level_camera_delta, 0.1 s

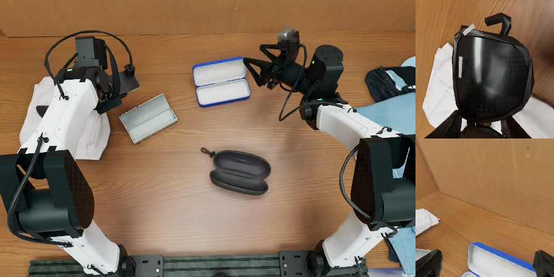R 124 590 453, -76 14 64, 65 23 72, 68. L -288 683 390, -24 89 39, 44 46 -77, 28. Camera 801, 0 94 35, 100 0 0

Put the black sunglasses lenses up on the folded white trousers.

R500500500500500500501 L437493526497527505494
